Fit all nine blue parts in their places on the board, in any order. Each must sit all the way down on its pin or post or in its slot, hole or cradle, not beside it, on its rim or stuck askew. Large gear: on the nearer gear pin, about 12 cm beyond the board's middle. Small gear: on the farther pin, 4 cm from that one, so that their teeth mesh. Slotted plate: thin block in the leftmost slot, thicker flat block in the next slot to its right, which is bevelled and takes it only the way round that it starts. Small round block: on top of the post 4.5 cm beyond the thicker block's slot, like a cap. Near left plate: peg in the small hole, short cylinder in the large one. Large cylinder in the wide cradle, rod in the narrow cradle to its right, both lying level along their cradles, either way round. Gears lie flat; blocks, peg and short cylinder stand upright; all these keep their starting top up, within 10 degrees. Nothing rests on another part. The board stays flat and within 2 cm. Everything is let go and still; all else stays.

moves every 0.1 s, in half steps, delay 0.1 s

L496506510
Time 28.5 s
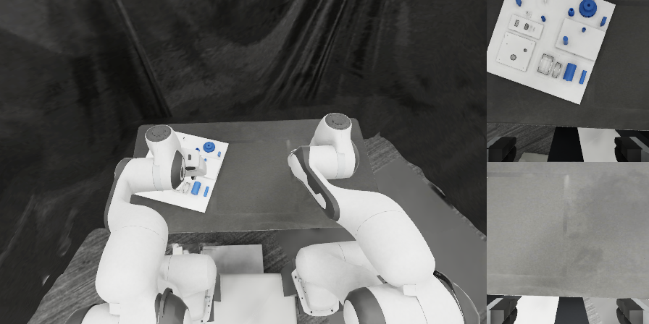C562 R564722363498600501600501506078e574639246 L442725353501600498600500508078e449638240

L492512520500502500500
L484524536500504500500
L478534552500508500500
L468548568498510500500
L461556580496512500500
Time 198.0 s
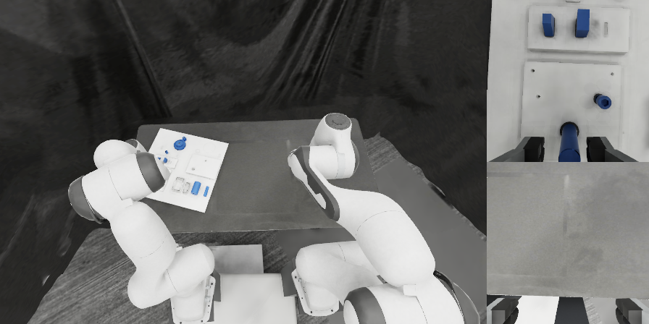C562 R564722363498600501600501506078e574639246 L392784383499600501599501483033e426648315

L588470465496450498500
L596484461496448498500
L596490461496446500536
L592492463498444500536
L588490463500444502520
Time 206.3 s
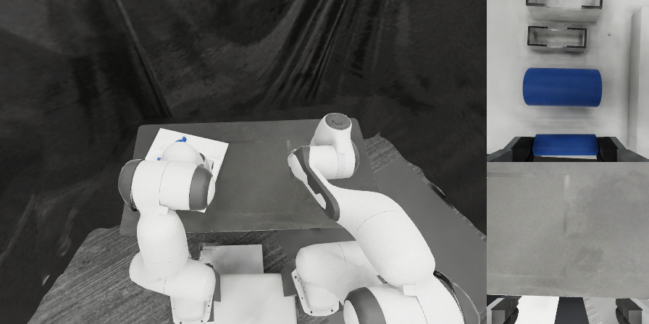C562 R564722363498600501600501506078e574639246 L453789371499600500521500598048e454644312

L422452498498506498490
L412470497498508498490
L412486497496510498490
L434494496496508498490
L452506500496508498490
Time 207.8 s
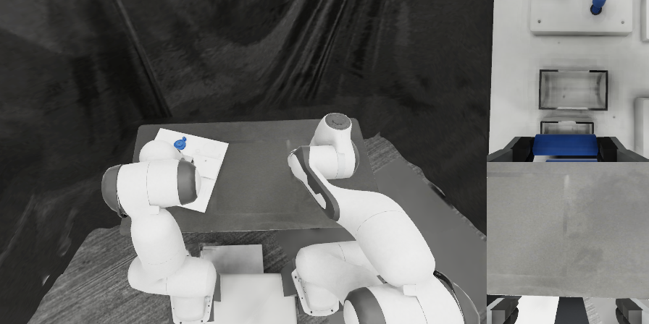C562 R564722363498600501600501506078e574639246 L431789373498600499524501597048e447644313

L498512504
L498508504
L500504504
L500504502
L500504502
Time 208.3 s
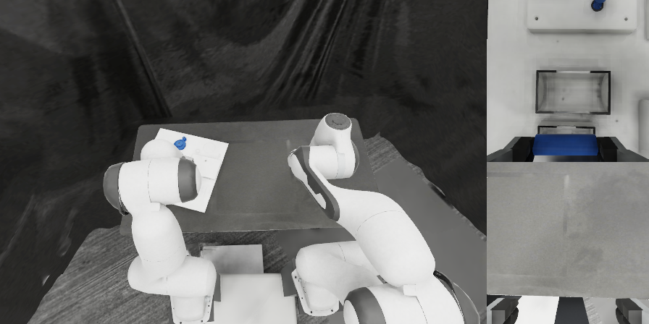C562 R564722363498600501600501506078e574639246 L431790373499600499525501597048e446645315

L498504502
hold
hold
hold
hold
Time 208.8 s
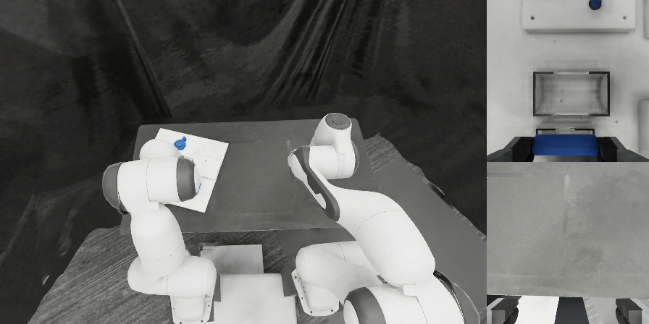C562 R564722363498600501600501506078e574639246 L430791373499600500526501597048e446645316

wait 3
L500500498
hold
L500502498
hold
hold
L502502498
L502502498
hold
L502502498
L500502498
L500502500
L500502500
L500502500
hold
L500502500
L498502500
L498502500
L498502500
L500502500
L500502500
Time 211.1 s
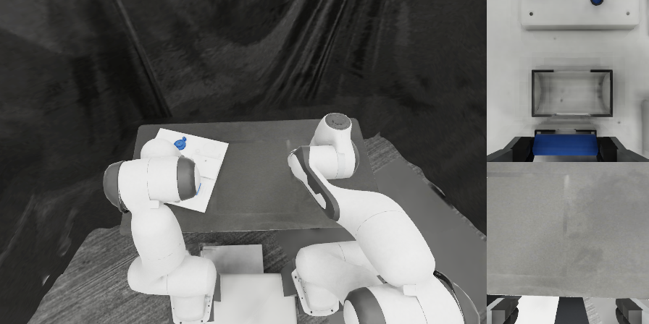C562 R564722363498600501600501506078e574639246 L430792373499600500526501597048e446646317

L500504500
hold
hold
L500502502
hold
L500502502
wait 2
L500504502
L500504502
L500506502
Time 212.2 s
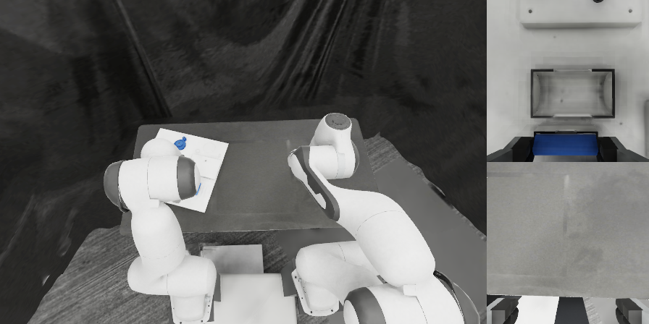C562 R564722363498600501600501506078e574639246 L430793373499600500526500597048e446647317

L500506500
L500506500
L500508500
L500504500
hold
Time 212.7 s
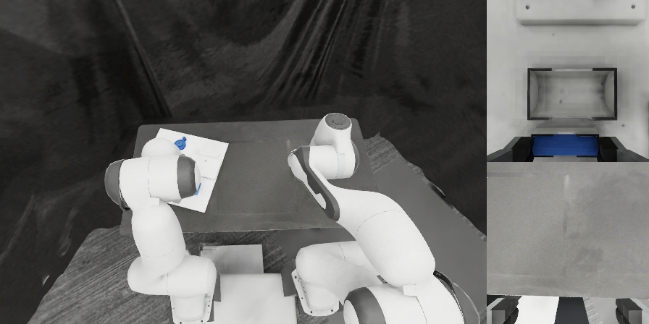C562 R564722363498600501600501506078e574639246 L431794373499600500526501597048e445647318

hold
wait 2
L500498500
L500498500500500500522
L500498500500500500522
L500498500500500500521
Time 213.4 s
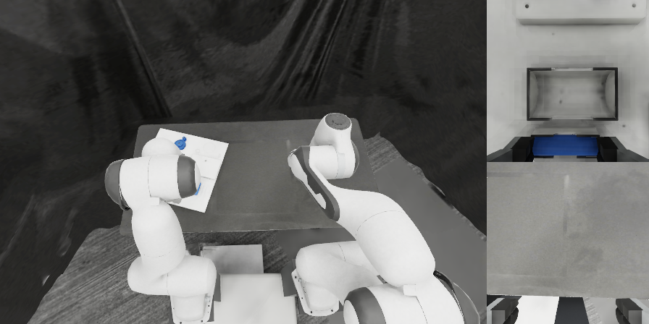C562 R564722363498600501600501506078e574639246 L430794373499600500526501597065e445647318

hold
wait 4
L502488494
L502478490
L502464490
L504450488
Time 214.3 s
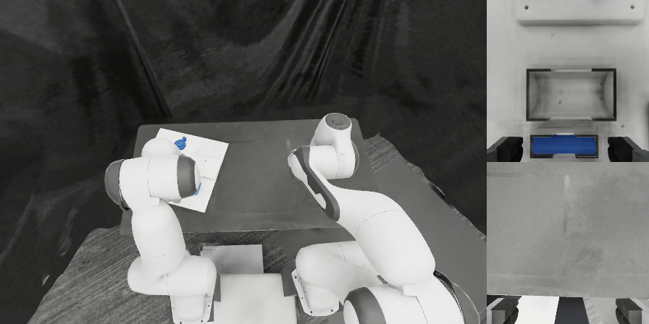C562 R564722363498600501600501506078e574639246 L430793374499600501526500597067e446646317

L522442484498500500510
L542438480496500498510
L554450478496498498505
L554464476
L544478476
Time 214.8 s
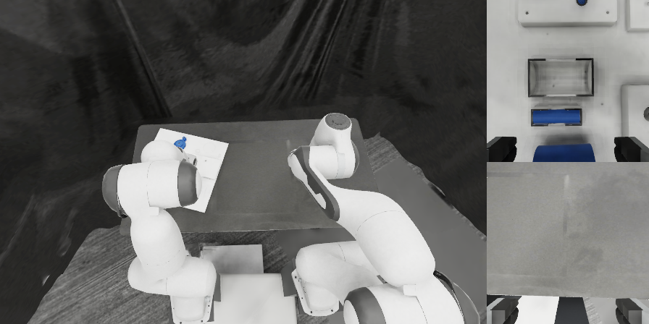C562 R564722363498600501600501506078e574639246 L437786374501600501527499596077e448643312

L534486476
L526490478
L520490480
L518492480
L518494480
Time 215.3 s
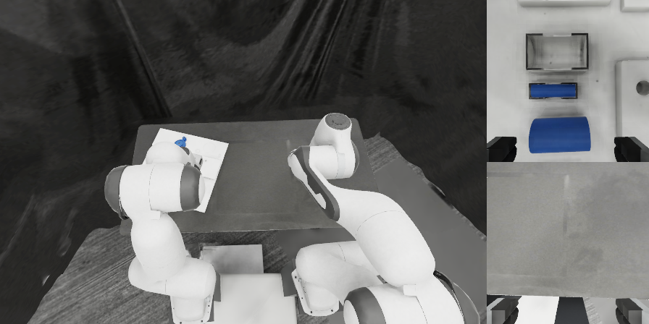C562 R564722363498600501600501506078e574639246 L442786374501600501527499596077e450642310

L518496482
L518496482
L512496484
L510494484
L506494484
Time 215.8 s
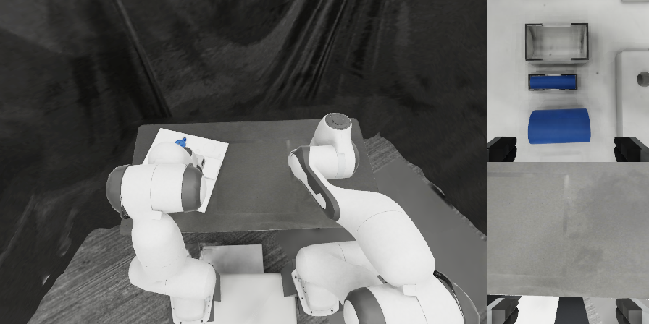C562 R564722363498600501600501506078e574639246 L444786373501600500527500596077e451642310

L506494486
L506494486
L506494486
L504494486
L502492490
L498492494
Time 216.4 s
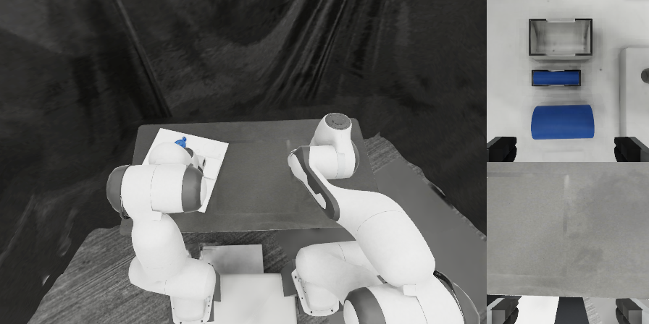C562 R564722363498600501600501506078e574639246 L445786372500600500526500597077e451642309

L498494496
L496498498
L498500500
hold
hold
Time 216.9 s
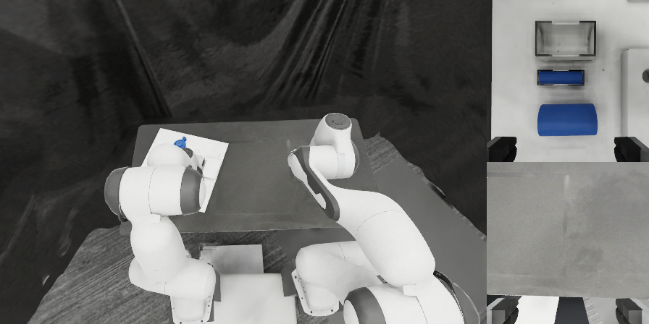C562 R564722363498600501600501506078e574639246 L444785371500600499525501597077e450641308

hold
L494510504500498500500
L488518506
L486520506500496500500
L486524508
L486528510
L490530512
L492530514
L496532516
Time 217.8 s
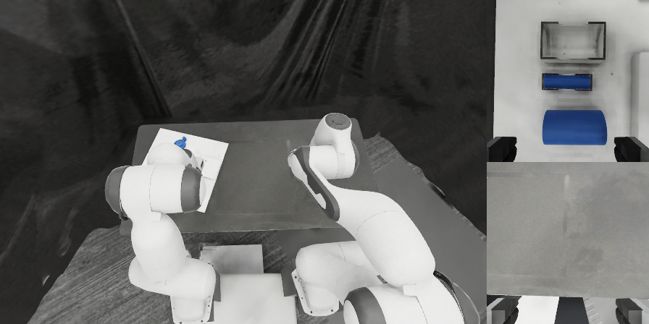C562 R564722363498600501600501506078e574639246 L443787370500600498524502597077e450642310

L498528518
L498526518
L498522518
L496520518
L496518516
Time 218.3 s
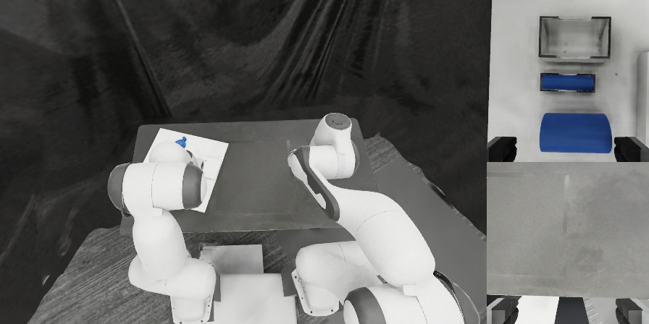C562 R564722363498600501600501506078e574639246 L443790370500600497523503597077e450643312

L496516516
L498516516
L498516516
L498514514
L498512510
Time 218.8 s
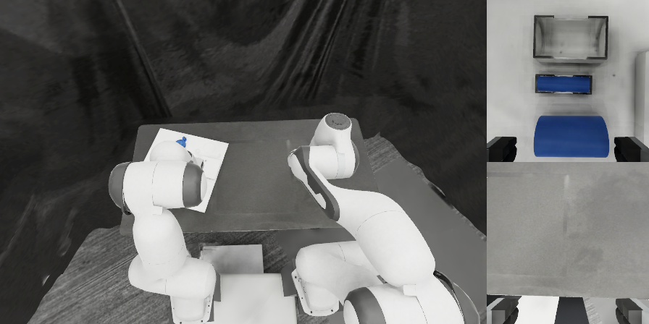C562 R564722363498600501600501506078e574639246 L442791371500600499523501597077e450644313

L498506506
hold
hold
L502496498
L502496498
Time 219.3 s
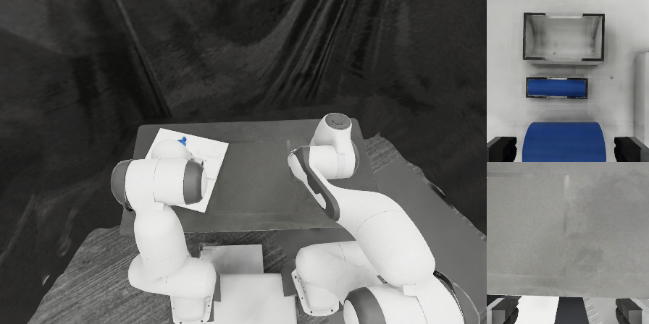C562 R564722363498600501600501506078e574639246 L442792372500600499524500597077e450645315

L502496498
L500496498
L500496498
L500496498
L500496498
L500496498
L500496498
L500496498
L500496498
L500498496
L500498496
L500500494
L500500496
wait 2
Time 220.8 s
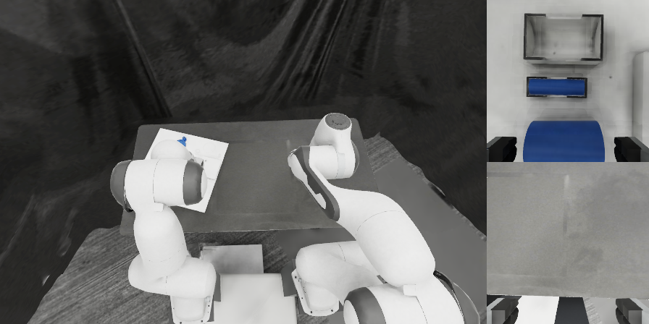C562 R564722363498600501600501506078e574639246 L442792372500600499524501597077e450645315

hold
hold
L500500500500498500460
L500500500500498500460
L500500500500498500460
L500500500500500500460
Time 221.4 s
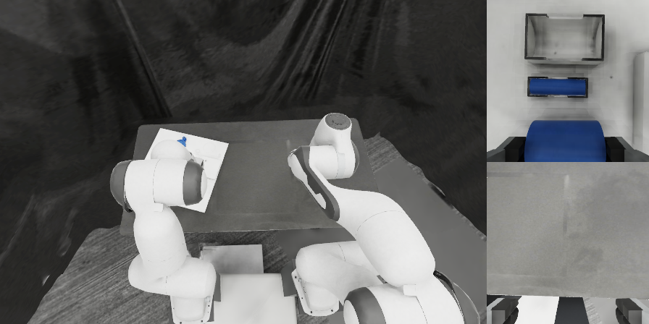C562 R564722363498600501600501506078e574639246 L442792372500600499524500597057e450645315

L500500500500500500460
L500500500500500500460
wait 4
L500494494
L500486490
L500478490
L500472492
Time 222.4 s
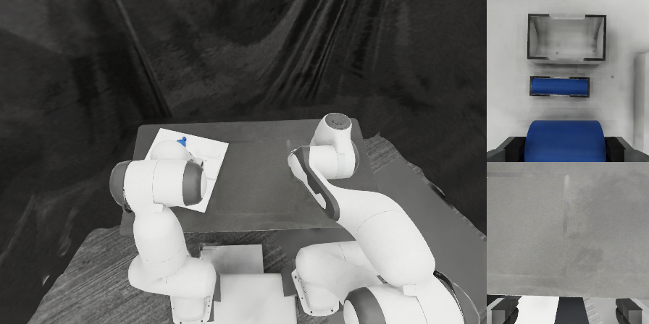C562 R564722363498600501600501506078e574639246 L442791371500600500523500597057e450644313

L498466496
L494460498
L476460506
L460462510
L440472516
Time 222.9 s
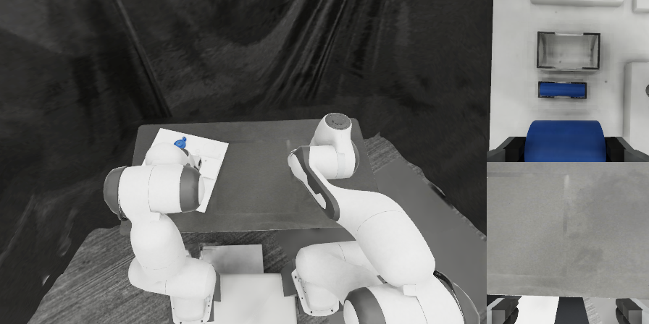C562 R564722363498600501600501506078e574639246 L439785372501600500523499597057e449641309

L430482520498504502490
L438492520498506502490
L442500522496508502490
L450504522496508502490
L454508522496508502490
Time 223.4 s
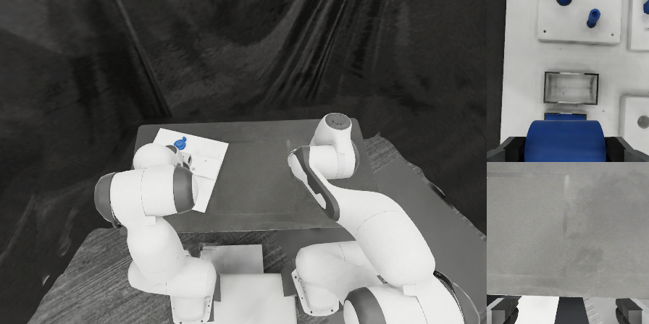C562 R564722363498600501600501506078e574639246 L429782374501600501522499598057e446640307

L458512522496508502490
L464514520496508502490
L470518520496508502490
L474522518496506502490
L474524518496506502490
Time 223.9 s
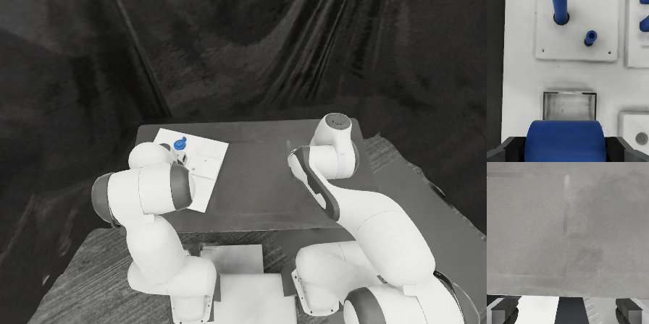C562 R564722363498600501600501506078e574639246 L424782375501600501523499597057e444641308

L474526518496506500490
L476524518496506500490
L482522518
L490518516
L496516516
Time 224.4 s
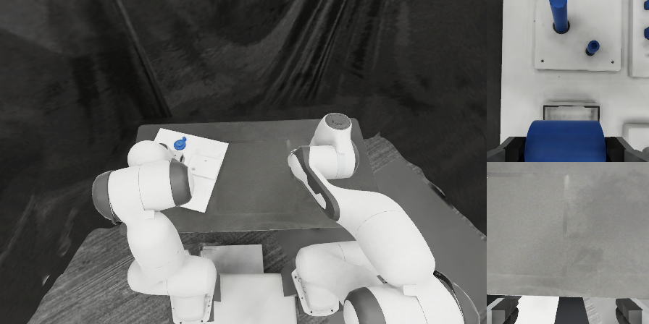C562 R564722363498600501600501506078e574639246 L421783375500600500524500597057e443642310

L498514516
L498514514
L496512512
L496510508
L498506504
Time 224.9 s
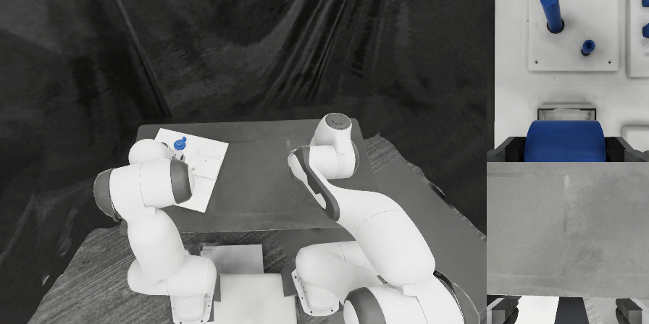C562 R564722363498600501600501506078e574639246 L421785377500600499526501597057e443643312

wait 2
L500496498
L500496498
L500496498
L500496498
L500496498
L500496498
L500496498
L500496498
L500496498
L502496498
L502496498
hold
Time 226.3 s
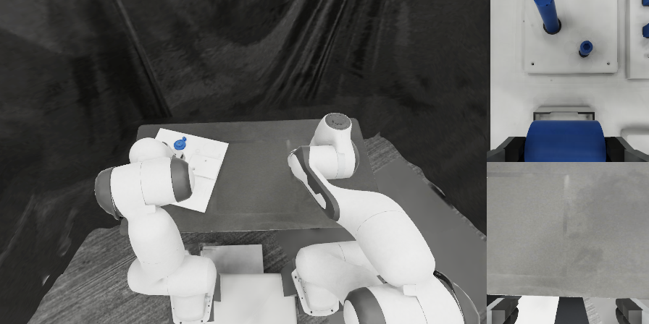C562 R564722363498600501600501506078e574639246 L421785378500600499526501597057e443644313

hold
hold
L500500496
L500502496
hold
hold
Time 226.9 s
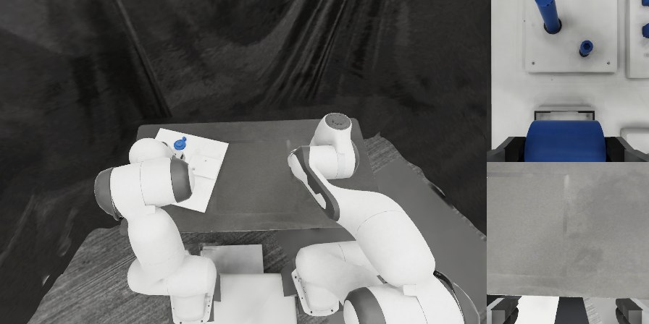C562 R564722363498600501600501506078e574639246 L421785377501600499526501597057e443644313

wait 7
L500502500
hold
hold
L500504502
hold
L500504502
L500504502
L500506500
L500506500
L500506500
